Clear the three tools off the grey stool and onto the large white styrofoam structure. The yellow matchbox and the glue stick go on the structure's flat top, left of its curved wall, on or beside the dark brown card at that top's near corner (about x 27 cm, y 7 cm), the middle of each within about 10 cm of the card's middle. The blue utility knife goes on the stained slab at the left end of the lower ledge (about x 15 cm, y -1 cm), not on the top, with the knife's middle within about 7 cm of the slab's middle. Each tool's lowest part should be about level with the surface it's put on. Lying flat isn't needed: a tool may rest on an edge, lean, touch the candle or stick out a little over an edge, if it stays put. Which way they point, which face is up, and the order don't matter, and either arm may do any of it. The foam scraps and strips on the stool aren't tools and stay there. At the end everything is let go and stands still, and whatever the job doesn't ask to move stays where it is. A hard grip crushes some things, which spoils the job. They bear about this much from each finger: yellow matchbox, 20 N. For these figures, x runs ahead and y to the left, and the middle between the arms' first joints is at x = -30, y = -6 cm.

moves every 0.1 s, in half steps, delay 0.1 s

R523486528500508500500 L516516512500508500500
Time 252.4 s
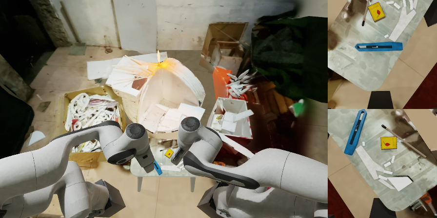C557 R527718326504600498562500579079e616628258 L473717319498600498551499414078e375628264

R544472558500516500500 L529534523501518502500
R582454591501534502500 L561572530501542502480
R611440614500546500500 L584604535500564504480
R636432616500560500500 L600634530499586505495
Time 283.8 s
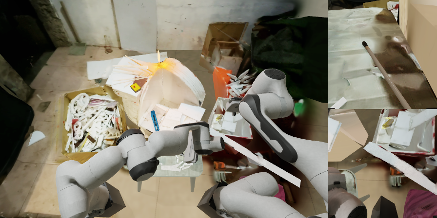C557 R599686361500600500599500490078e610632242 L531777352431570515522500598072e473675310

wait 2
L493510511
L488520523
L487530530
L489536534
L495540528
L502540524501506497500
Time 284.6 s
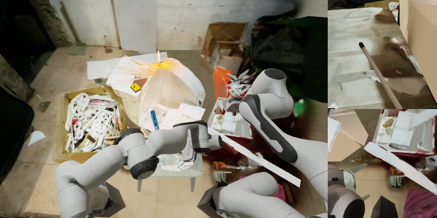C557 R599686361500600500599500490078e610632242 L528780354430570513520501598072e473676312

L508536518501508497500
L512532516502508496500
L513526515502508496500
L512522516502506496500
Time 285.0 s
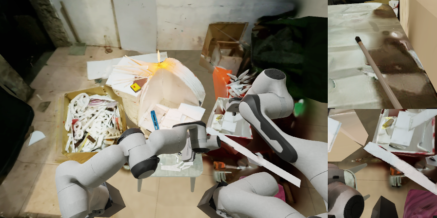C557 R599686361500600500599500490078e610632242 L527784355430570513520501598072e473678312

L512516516502506496500
L511514515502506496500
L511512515502506496500
L511512515503506498500
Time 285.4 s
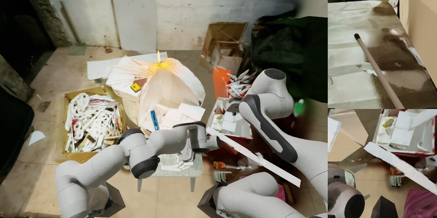C557 R599686361500600500599500490078e610632242 L528785355430570513520501598072e473679313

L511512515503506498500
L507510512502506499500
L507508508
L505504501
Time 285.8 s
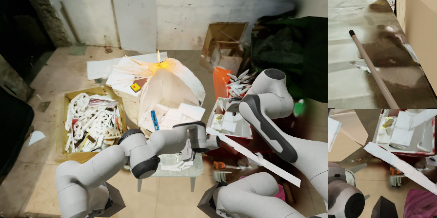C557 R599686361500600500599500490078e610632242 L528786357431571515521500598072e474680313

L503502501
hold
hold
hold
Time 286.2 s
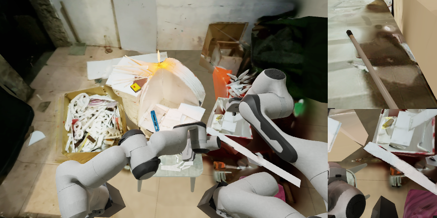C557 R599686361500600500599500490078e610632242 L529786357431570516522500597072e474680312

hold
L500502500500500500460
L500502500500500500460
L499500498500500500460
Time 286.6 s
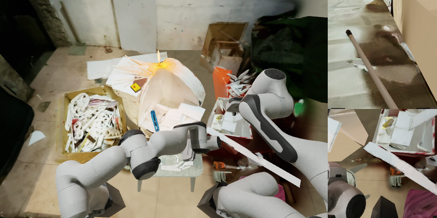C557 R599686361500600500599500490078e610632242 L529785357431570516523500597045e474680312

L496496498498498501466
L496498493498498501487
L495498491498498501494
L495498491498498501494
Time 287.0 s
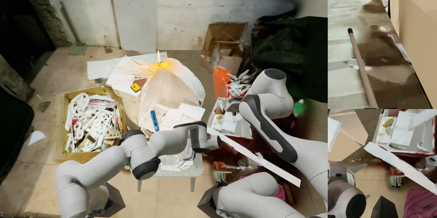C557 R599686361500600500599500490078e610632242 L530785358431571517524499597006e474680312

L495498491498498501494
L496480489
L495462487
L495440466
L495416447
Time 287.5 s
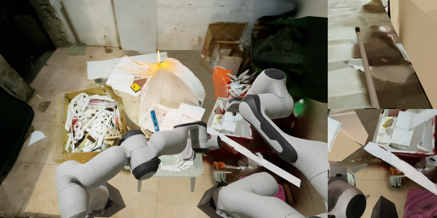C557 R599686361500600500599500490078e610632242 L530785358432571518524499597006e474680311

L489400433
L483392422498494504495
L476414438498494504495
L470440455499492503495
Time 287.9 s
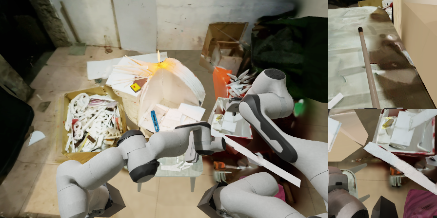C557 R599686361500600500599500490078e610632242 L533773350433571518526500597005e473674308

L466464473499492503495
L464478481500490504495
L468484484500490504495
L470482485499490503495
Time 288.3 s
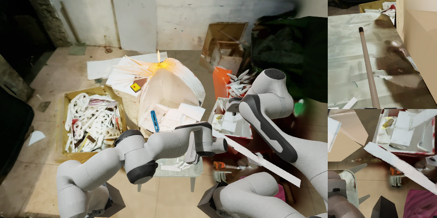C557 R599686361500600500599500490078e610632242 L532771349432571518526500597005e472670306

L474480487499492503495
L481482490
L487490494
L494498494
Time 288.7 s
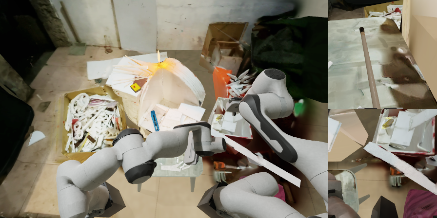C557 R599686361500600500599500490078e610632242 L529768347431570516522500597005e471667306

L498504497
L502506499
L503506501
L506504503
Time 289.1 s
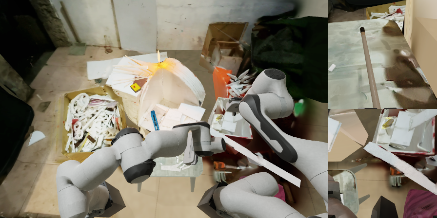C557 R599686361500600500599500490078e610632242 L528768347431570516522500598005e470666306

L506504503
L506504503
L506504503
L506504503
L506504503
L491480489500504500495
L479456475
L458410467500522500495
L434366462500538500495
L416328474502562499495
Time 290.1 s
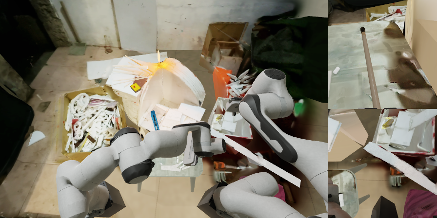C557 R599686361500600500599500490078e610632242 L528764344431570517525501597005e467661305

L402308487502576499495
L395304505501590497495
L387312516499598498495
L383322530499606498495
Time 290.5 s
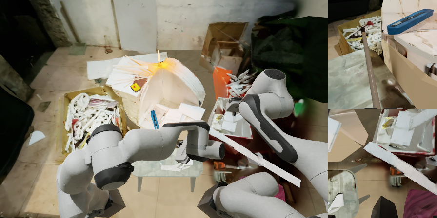C557 R599686361500600500599500490078e610632242 L519733345444570544561500579005e447638296

L379332539498610501495
L375342551498614501495
L373350556499616503495
L369360561499618503495
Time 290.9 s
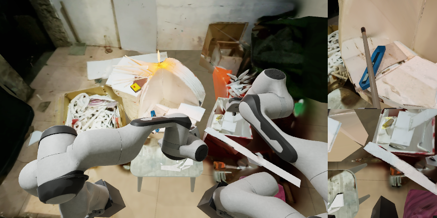C557 R599686361500600500599500490078e610632242 L508707355475569567593499536005e418624285

L369366561502618503495
L369378561502616503495
L377392559503610501495
L408430532503582501495
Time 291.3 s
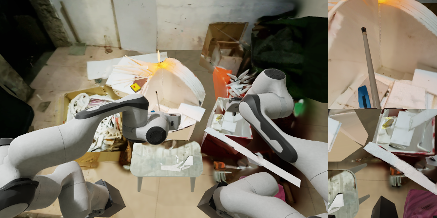C557 R599686361500600500599500490078e610632242 L494687369509569572599500488005e391622277

L417446532504576500495
L450474510500558500495
L450470522499562498495
L462480515499554498495
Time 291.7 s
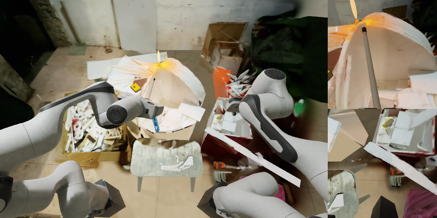C557 R599686361500600500599500490078e610632242 L479675379533567566589501454005e372628276

L444474535498560497495
L455482526500550496495
L437472547499558494495
L418486566499558494495
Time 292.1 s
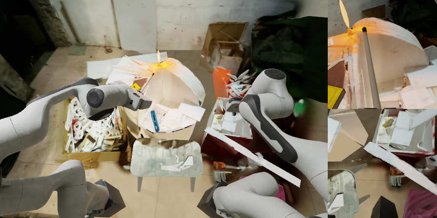C557 R599686361500600500599500490078e610632242 L469670387547567557577502436005e360634283

L397498586499558494495
L390534586497544495495
L397564578497532495495
L429594550495524496495
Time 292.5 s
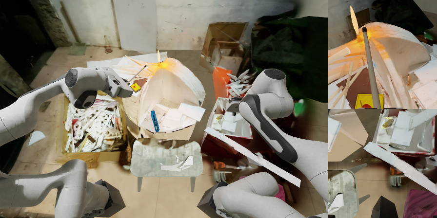C557 R599686361500600500599500490078e610632242 L452670402556566550565502424005e348644290

L458610531496518498495
L493612508496516498495
L516608496501514497495
L530592485502512496495
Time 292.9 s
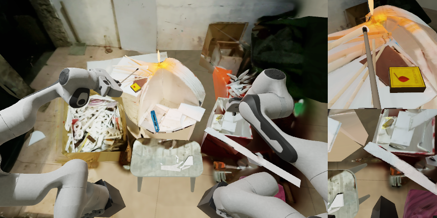C557 R599686361500600500599500490078e610632242 L440685410558568545562500421005e342651294

L533578481502512496495
L530554483502510496495
L526536485503508498495
L525526488503508498495
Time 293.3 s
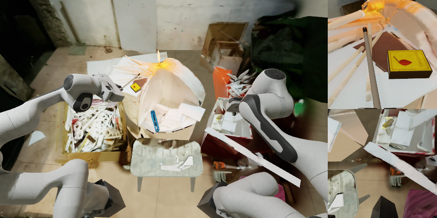C557 R599686361500600500599500490078e610632242 L441692409559568544561499421005e341652296

L524522486503508498495
L524522486503508498495
L524522486503508498495
L523520487503508498495
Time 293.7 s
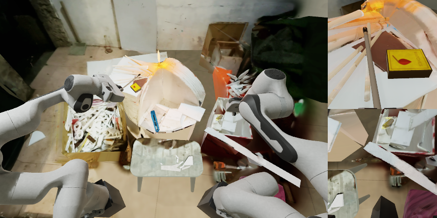C557 R599686361500600500599500490078e610632242 L442693409559567544560500420005e342651296

L516514491501506497495
L507508496
hold
L498496501
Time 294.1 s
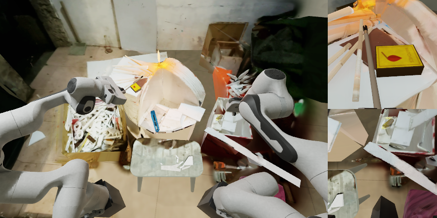C557 R599686361500600500599500490078e610632242 L445695408561567543558500418005e342652298

L498496501
L497496499
L497496499
L497496499
L497496499
hold
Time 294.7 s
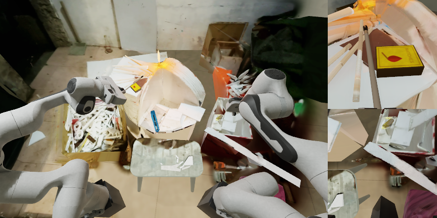C557 R599686361500600500599500490078e610632242 L445695408561566543558500418005e341652298

hold
hold
hold
L498500501499500503517
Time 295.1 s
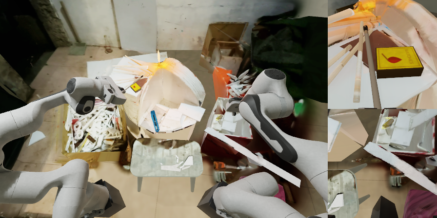C557 R599686361500600500599500490078e610632242 L444695408562566543558499418005e341653298

L500500500499500503517
L500500500499500503516
L498500501
hold
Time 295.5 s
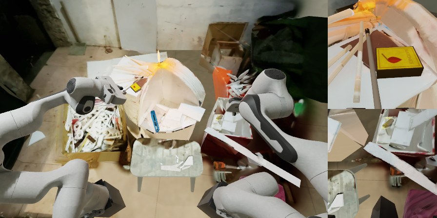C557 R599686361500600500599500490078e610632242 L444695408562566543558499418022e341653298

hold
L498500501
hold
L498474497
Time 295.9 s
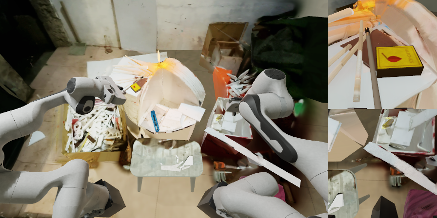C557 R599686361500600500599500490078e610632242 L444695408562566543557500418021e341652297

L496450493
L483418470
L469398451
L460408438498498497540
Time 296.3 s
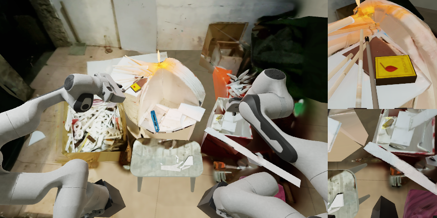C557 R599686361500600500599500490078e610632242 L444687406560567543557501418021e340652295

L456426435499498494540
L470462448498500492540
L487490461498502492520
L501506474496502493508
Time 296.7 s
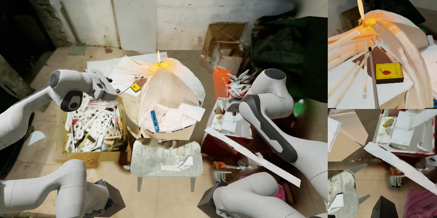C557 R599686361500600500599500490078e610632242 L437675400559567545559503419073e337654285

L508510482497502495500
L508508486
L507506489
L504504491
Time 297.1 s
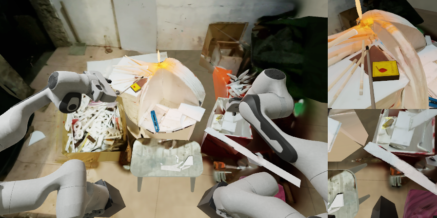C557 R599686361500600500599500490078e610632242 L438676398560567544558502418077e336656284

L503502494
hold
hold
hold
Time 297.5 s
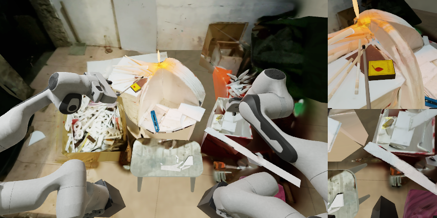C557 R599686361500600500599500490078e610632242 L438676397561567543557500418077e335657283

hold
hold
hold
hold
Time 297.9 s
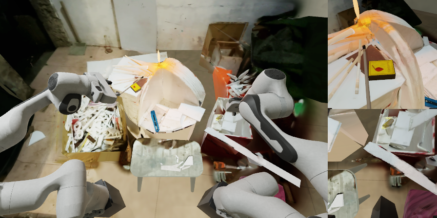C557 R599686361500600500599500490078e610632242 L438676397561566543558500418077e335657283

hold
hold
hold
hold
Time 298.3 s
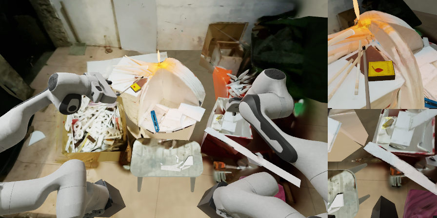C557 R599686361500600500599500490078e610632242 L438676397561566543558500418077e335657283

hold
hold
hold
hold
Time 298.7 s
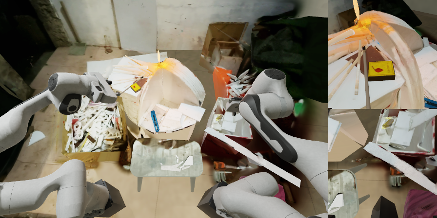C557 R599686361500600500599500490078e610632242 L438676397561566543558500418077e335657283

hold
hold
hold
hold
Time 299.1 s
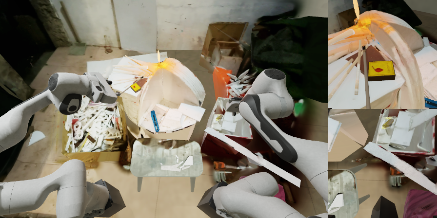C557 R599686361500600500599500490078e610632242 L438676397561566543558500418077e335657283

done
